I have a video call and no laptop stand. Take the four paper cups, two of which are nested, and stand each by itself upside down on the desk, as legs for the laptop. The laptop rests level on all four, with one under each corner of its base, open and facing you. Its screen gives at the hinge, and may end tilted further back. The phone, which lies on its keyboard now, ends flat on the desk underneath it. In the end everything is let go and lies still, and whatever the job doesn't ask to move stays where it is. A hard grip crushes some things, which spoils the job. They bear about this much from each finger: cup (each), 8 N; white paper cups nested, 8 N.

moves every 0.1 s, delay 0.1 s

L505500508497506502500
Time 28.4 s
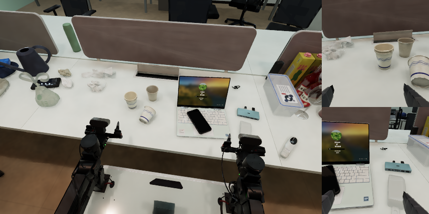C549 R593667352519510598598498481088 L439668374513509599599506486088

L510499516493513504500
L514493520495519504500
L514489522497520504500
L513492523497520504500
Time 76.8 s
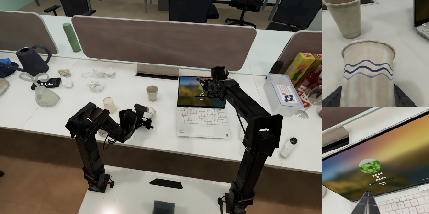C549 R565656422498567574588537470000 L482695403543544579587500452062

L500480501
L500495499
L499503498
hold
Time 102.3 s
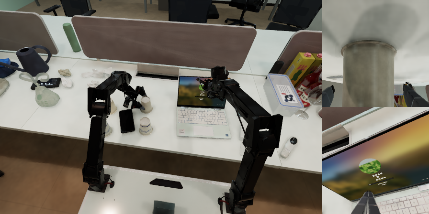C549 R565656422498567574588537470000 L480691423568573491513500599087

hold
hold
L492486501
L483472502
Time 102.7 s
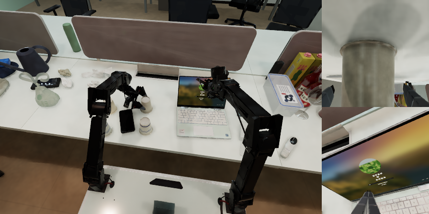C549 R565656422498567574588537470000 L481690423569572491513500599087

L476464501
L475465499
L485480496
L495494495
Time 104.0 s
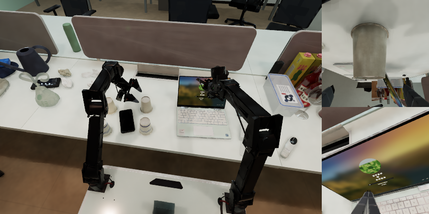C549 R565656422498567574588537470000 L472677424569572491512500599087

R499514518 L524488488512505501460
R499516519 L526484491515505501473
R500515519 L527487496517505502491
R500511522 L528495497517504503500
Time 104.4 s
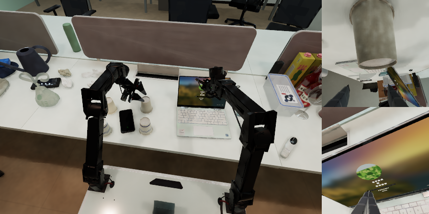C549 R565661427498567574588537469000 L481674419569572494519490598047

R500510519 L524497498515503502500
R500511518 L528495498517503501500
R500510521 L529497498518503502500
R500509517 L526496499516502501500
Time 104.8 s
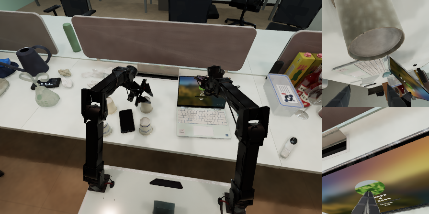C549 R565664435498567575588537469000 L491674415567574503526474593046

R501513515 L528495498517503501500
R501517517 L529496497519502501500
R501516515499499500500 L525495498517502501500
R501519513 L527495496517502500500
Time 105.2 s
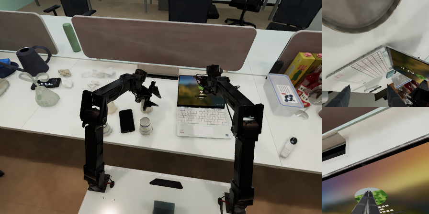C549 R566667441498566575588537469000 L503674410566574512532458585046

R501521514497499500500 L527499495519502500500
R501520512 L525498496517501500500
R501525508496499500500 L525497493517501499500
R501529506495500499500 L524498490519501499500
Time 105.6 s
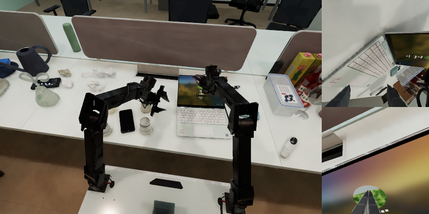C549 R566672447497567574588537470000 L513676405566572521537444575046

R501526504495500499500 L519496494515500499500
R501532503494500499500 L515496494514500498500
R502537503494499499500 L511500492515499498500
R502543504494499499500 L509499496511500498500
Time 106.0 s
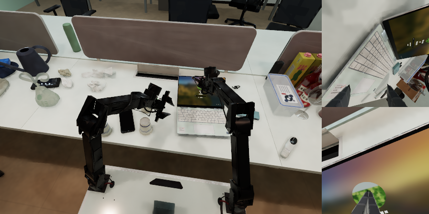C549 R566678450498568574588537469000 L519679399567568529539434564046

R502545504493499499500 L506492504507499498500
R501544503493500499500 L501490509505498498500
R501544501494500500500 L501492507504498499500
R501546499493500500500 L501491507504498499500
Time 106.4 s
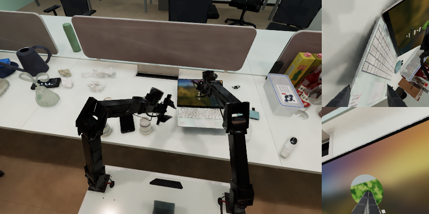C549 R566687453498569573588536469000 L521680396568567531539431561046

R501546496492499500500 L501491507504498498500
R501543492492499500500 L501493505503499498500
R501536490492499500500 L501496503
R501535489491499499500
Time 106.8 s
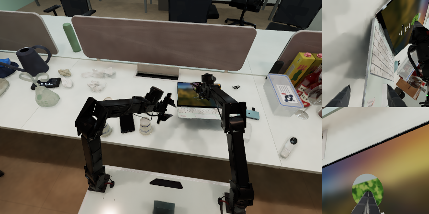C549 R566694456497568573588537469000 L521678398568564534538429559046

R501537488490499499500
R501537488490500499500
R501537487490500499500
R501537486490500499500
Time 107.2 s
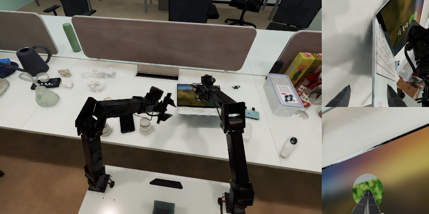C549 R566697456497568573588537469000 L521678398568564534538429559046

R501537486491500499500
R501537486490500499500
R501534486490500499500
R501531485490500499500
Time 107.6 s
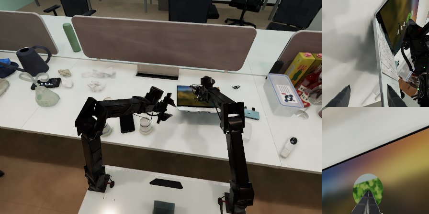C549 R566700456497568573588537469000 L521678398568564534538429559046

R501528486490500499500
R501528486490500499500
R501528486490500499500
R501528486491500499500
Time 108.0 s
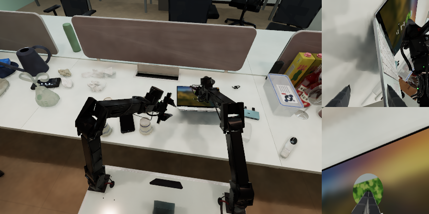C549 R566700456497568573588537469000 L521678398568564534538428559046

R501526487492500499500
R501526487492500499500
R500525487491499499500
R501525487491500499500
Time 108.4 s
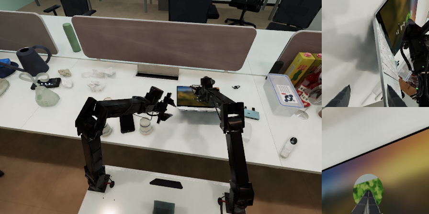C549 R566700456497568574588537469000 L521678398568564534538428559046

R501525487491500499500 L509504506498500501500
R501525487491500499500 L518507512495501501500
R501526487491500499500 L520513514493501501500
R501525487491500499500 L518517511492501502500
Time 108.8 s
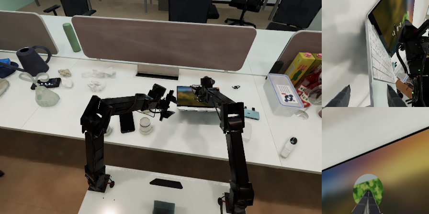C549 R566700456497568573588537469000 L525678403568564534537429560046

R501525487491500499500 L512513504494501501500
R501525487491500499500 L509512503495501501500
R501525487491500499500 L509513505496501501500
R501525487491500499500 L508514505497501501500
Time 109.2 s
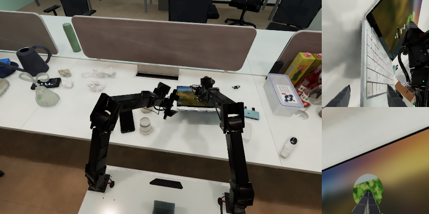C549 R566700456497568573588537469000 L530681407568566531537432564046

R500526487491499499500 L504511501497501501500
R501525487491500499500 L503509501
R501525487491500499500 L503509502
R501526487491500499500 L503511502
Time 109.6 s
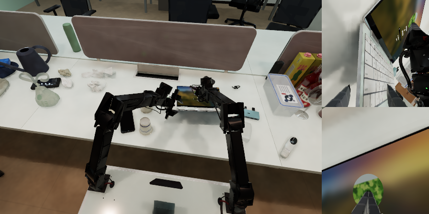C549 R566700456497568573588537469000 L532684409568567530538433564046

R501526487492500499500 L503510502
R501525487492500499500 L503509502
R501525487491500499500 L503509503
R500526487491499499500 L502507501
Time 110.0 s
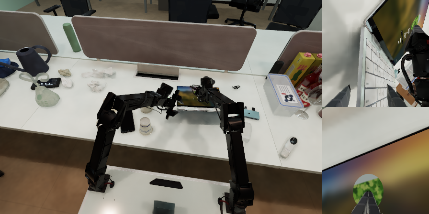C549 R566700456497568574588537469000 L533686411568568529538434565046

R501526487491499499500 L501505500
R501525487491500499500 L501503499
R500525487491500499500 L501504498
R501525487491500499500 L501504498
R501525487491500499500 L501504498
R501526487491500499500 L501503498499501500460
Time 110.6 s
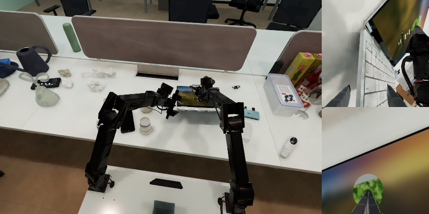C549 R566700456497568573588537469000 L533687411568568529538434565046

R501525487491500499500 L500502498500501500460
R501525487491500499500 L500501499500501500470
R500525487492499499500 L500500500500500500485
R500526487492499499500 L500500500500500500485
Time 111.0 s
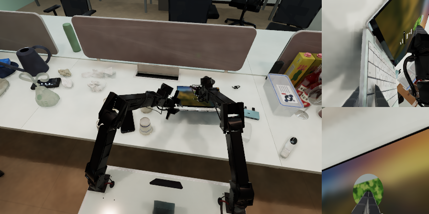C549 R566700456497568573588537469000 L533688411568568528538435565016

R500525487491500499500 L500500500500500500485
R500525487491500499500
R501526487491500499500
R501525487491500499500
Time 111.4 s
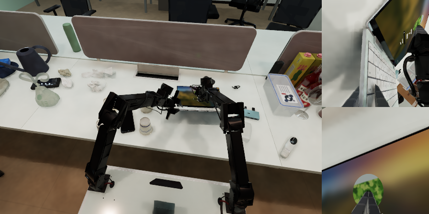C549 R566700457497568573588537469000 L533688411568568528538435565016

R501526487491500499500
R501526487491500499500
R500525487491500499500
R500525487491500499500
R501525487491500499500
R501512484494500500500 L501500500
R501498482498500500500 L501499500
R501487482500500500500 L500498501
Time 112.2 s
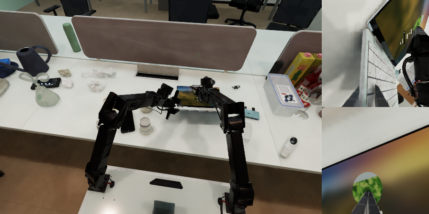C549 R567700454497569573588536469000 L533688411568568528538435566016

R501476487503500501500 L500497501501500500490
R512473487501500503516 L501497501
R523472486499501506516 L501495501
R530476485497502507511 L502493500
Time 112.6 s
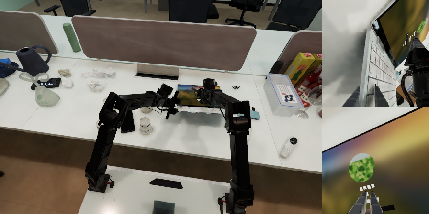C549 R569696447496571570587537468010 L533689411567568528538435566016

R531484485495501508531 L502492500
R529489486494500508530 L502492500
R531491486493499509516 L502492500
R522489492496499506500 L502492500
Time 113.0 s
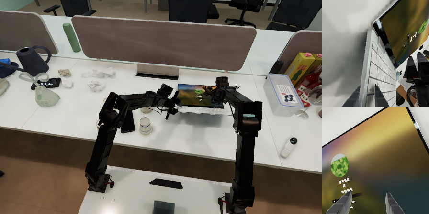C549 R582693440491578563582541461044 L533689411567569528539435566016

R520488491497499506500 L502493500
R521489486496498507500 L502494500
R526489483495498508500 L502494500
R523488489497499506500 L502495500
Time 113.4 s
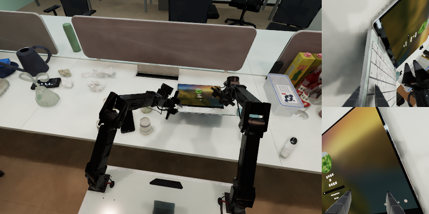C549 R592693434484582555578545456045 L533689411567569528539436566016

R518489485497499506500 L502495500
R515491479496498509500 L502495500
R518491473495498510500 L502495500
R516491482497499507500 L501496500
